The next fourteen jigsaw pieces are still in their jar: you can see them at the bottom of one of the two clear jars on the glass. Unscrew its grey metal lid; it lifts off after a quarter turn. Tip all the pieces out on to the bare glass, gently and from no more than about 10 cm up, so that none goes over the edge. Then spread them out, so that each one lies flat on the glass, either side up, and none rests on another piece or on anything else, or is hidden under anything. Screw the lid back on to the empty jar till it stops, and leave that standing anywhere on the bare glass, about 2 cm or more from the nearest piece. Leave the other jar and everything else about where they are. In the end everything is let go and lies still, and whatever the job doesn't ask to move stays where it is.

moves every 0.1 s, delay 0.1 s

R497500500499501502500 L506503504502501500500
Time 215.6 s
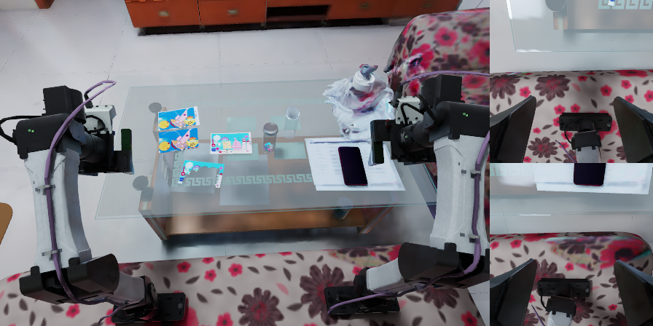C557 R592649352496589546600502504087 L419648343498589545600501504087

R494501501499503503500 L512506507503502499500
R486501501497506508500 L529515517508505498500
R478502502495509512500 L544517525514508497500
R466503504492513517500 L555518533520509497500
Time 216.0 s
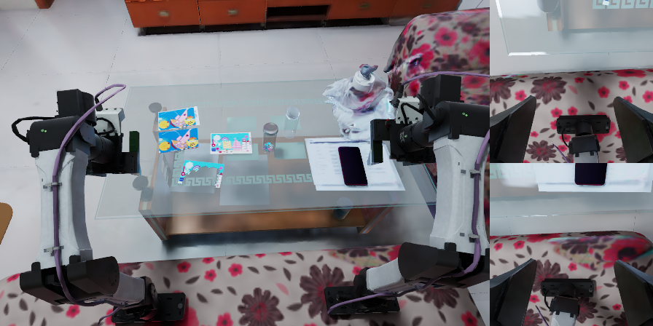C557 R590649352495589545600505499087 L426655346502590544600499498087

R457502503491516522500 L557515542524508496500
R452501500489519525500 L557515548526507495500
R450501497488521527500 L557514552527507494500
R449500497487522528500 L557513553528507494500
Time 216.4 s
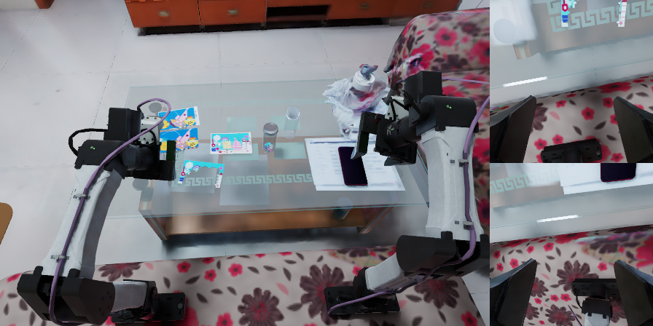C557 R578651356485590541596524483087 L446667354513582555599495484087

R448500498487522529500 L559509554530507493500
R449502499486522529500 L560506554530507492500
R449504502486522529500 L561505555530507492500
R448502504488522529500 L562508557529507492500
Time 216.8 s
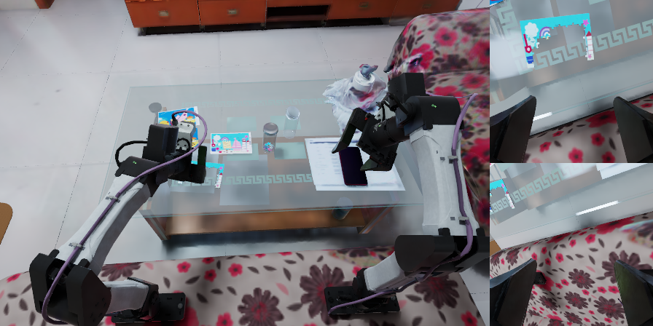C557 R565652356471589536582542461087 L465677364525569568596494471087

R448499506489522529500 L563512556528508492500
R448495506491522529500 L563511555528508491500
R449489505493522529500 L564507554529509490500
R449486505494522529500 L565504553530509490500
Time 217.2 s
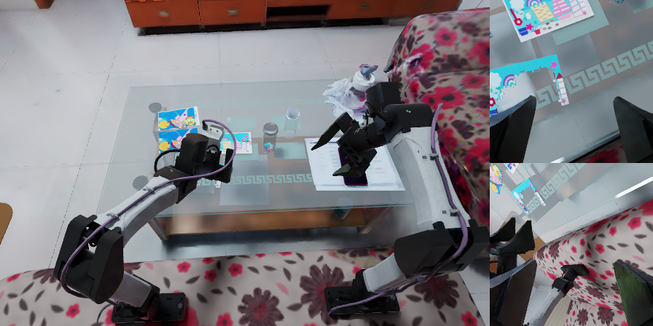C557 R551657358458585532559553439087 L484690377536555575591494460087

R450484506494522530500 L566502551530510490500
R455485507495520527500 L564501547529510491500
R461484507495518525500 L562498545529510491500
R470483506497513520500 L551484540527508491500
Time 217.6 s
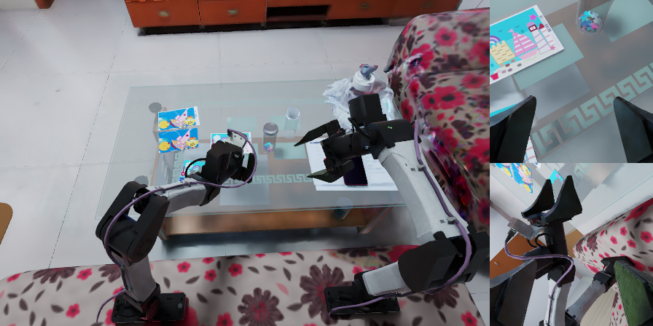C557 R538658359448577536533558426087 L502704387547542578587497450087

R478482505499510517500 L542471534525506491500
R486483502501506512500 L527462524520504492500
R490484499502503509500 L519463517516503494500
R493485497502500506500 L513471511512502495500
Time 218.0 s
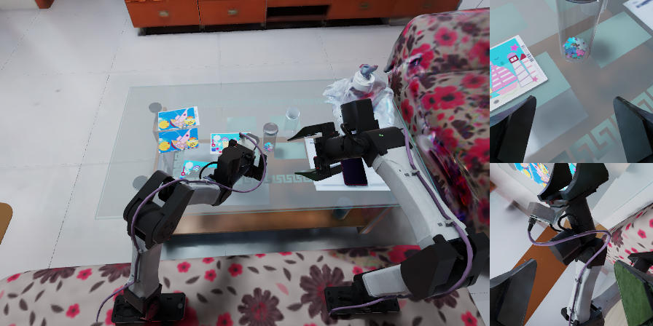C557 R534657362444572540520559422087 L510702394551528581585499447087

R494487495502499505500 L512478508509502497500
R494488494502498504500 L511481507508502497500
R494488494502498504500 L510483506507502498500
R495490494502498504500 L509485505506502498500
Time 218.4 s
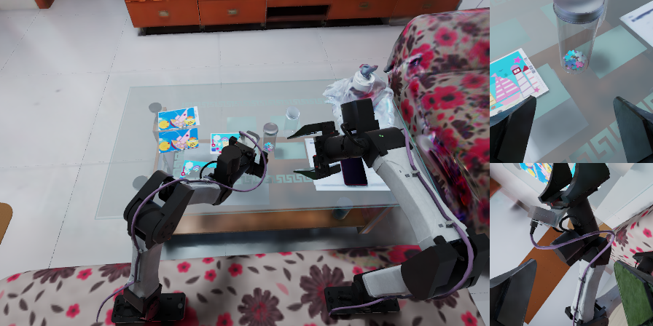C557 R533656362443571541519560422087 L511699395552523582584500446087

R497492496501499503500 L507491503504502499500
R498497498 L504497501
L502501500
R500502500 L501502499
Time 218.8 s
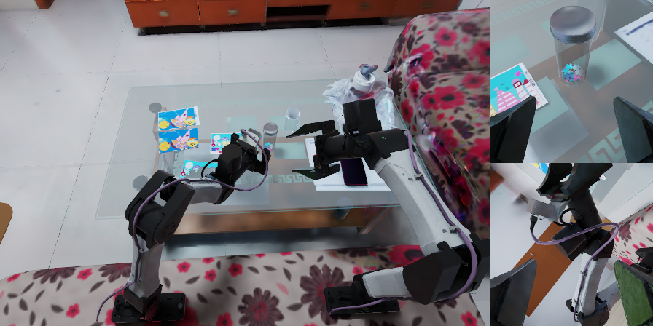C557 R533653361440569541518562423087 L513697396553519583584501446087

R500503500
R500503500
R501502500
R500501501
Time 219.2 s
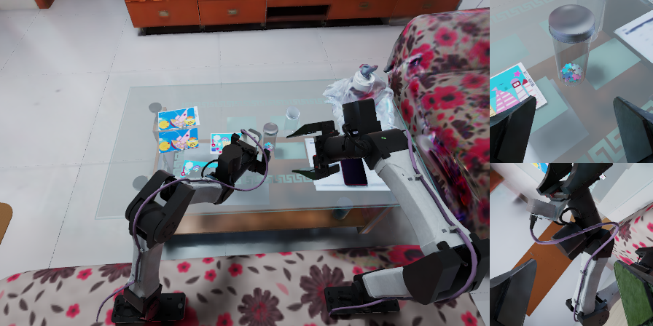C557 R532654360440569541518561423087 L513697396554519582584501445087

R500501501
hold
L501503504
L503505508501499499500
L508511519503499497500
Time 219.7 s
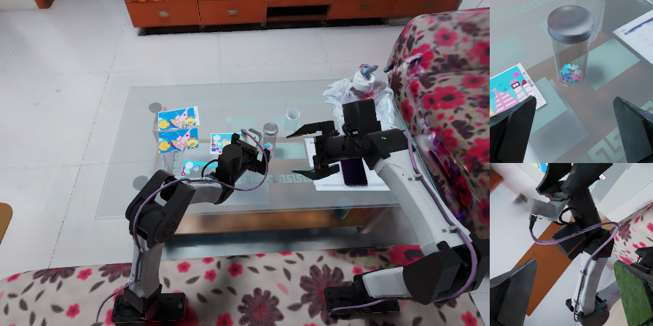C557 R532654360440569541518561423087 L514697397554519582583501445087

L512517526506499496500
L514516531507499495500
L514511532508499494500
L512501530509499494500
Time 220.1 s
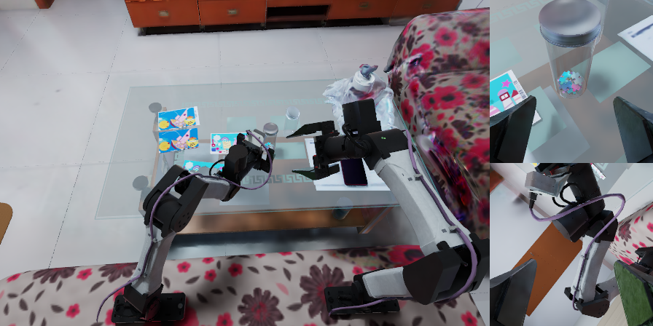C557 R532654360440569541518561423087 L519706405554515583583501445087

L511494528509499494500
L509494524507499495500
L508496522506499496500
L504500517504499497500
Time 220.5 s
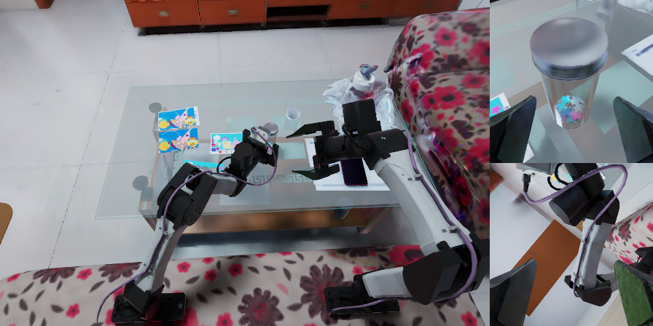C557 R532654360440569541518561423087 L524705413555505583583501445087

L501502512
L498503507501499499488
L497501505501499499488
L496501504500499499477
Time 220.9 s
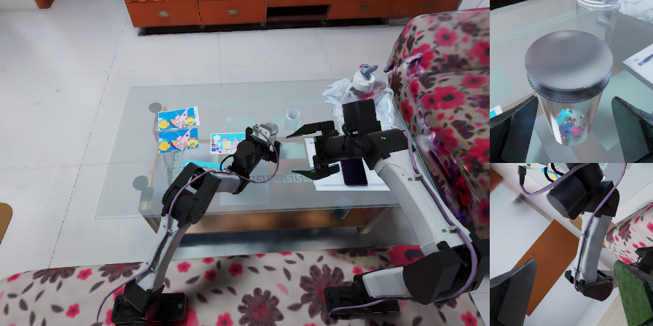C557 R532654360440569541518561423087 L526705415555503583583501445076

L496502503500499499484
L496502503500499499478
L496502503500499499487
L496502503500499500484
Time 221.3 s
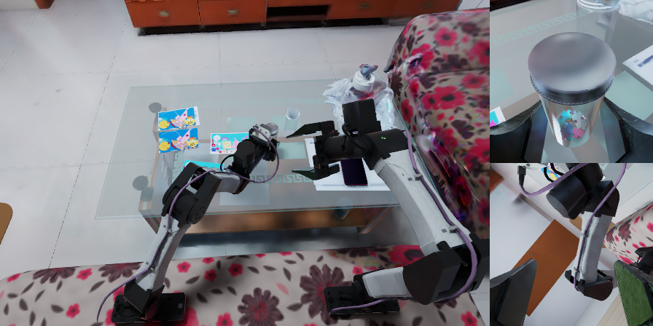C557 R532654360440569541518561423087 L526705415555503583583501445051

L497502502500500500489
L498501501499500500490
L499502501499500500490
L499497501
L499493501
L498480499
L497468498500500501490
L489462487505498507490
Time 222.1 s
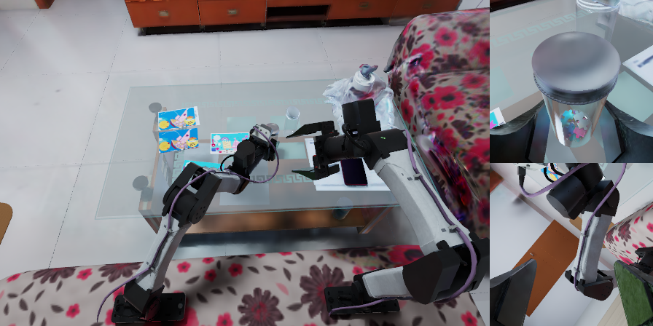C557 R532654361440569541518561423087 L526705415555503583583501445051

L481456476510497514490
L472457466516495519490
L467459464521494522490
R498502502 L467462462524493523490
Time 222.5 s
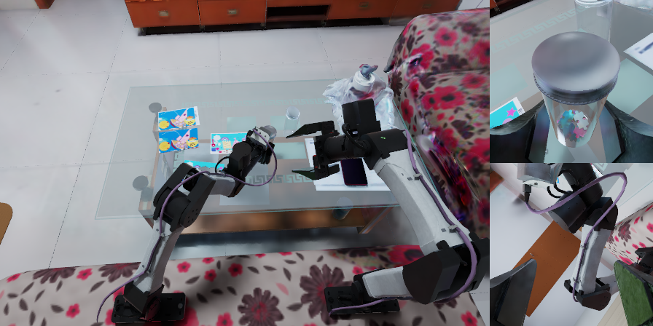C557 R532654361440569541518561423087 L518701407554506584582518446051

R495505503 L469463460526493524490
R487513509 L470460460527493523490
R480520514 L469455461529493523490
R474530519 L468454463529492521490
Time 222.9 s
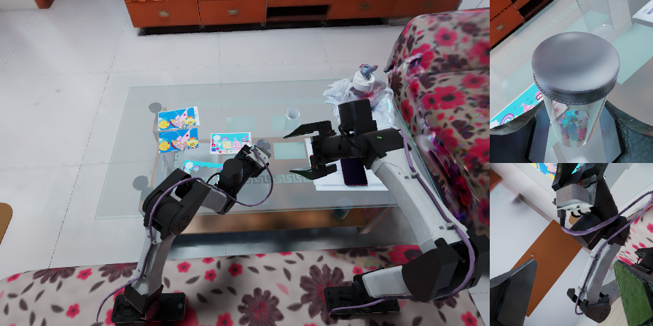C557 R529656362440569540519561423087 L510702395552505585574548453051

R472535522 L468454465529492520490
R473533523 L474457472524493515490
R475528523503502501500 L480460479520494511490
R482519520503502501500 L486462487516495506490
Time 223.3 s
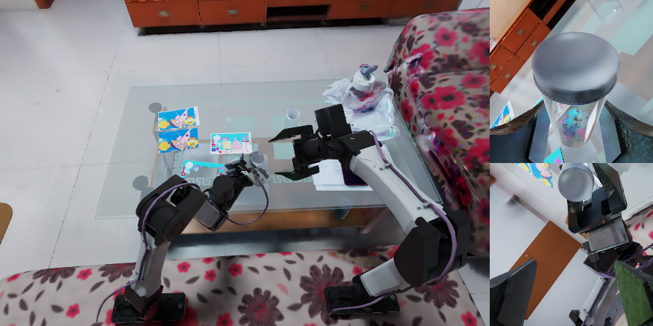C557 R520667367440571538520559422087 L502698387549499587564569465051

R487513516503502501500 L490466491512496502490
R494507510502502501500 L493470492509496500490
R497503506 L494474493507497499490
R500503503 L494476492505497499490
